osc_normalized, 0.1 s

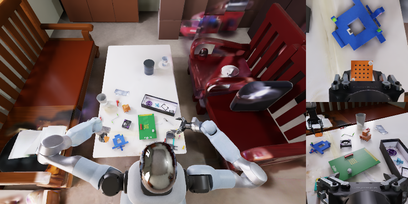R 433 -163 212, 36 72 -60, 89 -45 0, 103. L 383 402 46, 0 -1 -100, -98 21 0, 53. Camera -90 32 1383, 53 -3 -85, -3 -100 2

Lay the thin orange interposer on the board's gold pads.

[0.000, 0.000, 0.000, 0.000, 0.000, 0.000, -1.00, 0.023, -0.057, 0.019, 0.003, -0.011, -0.046, 0.78]
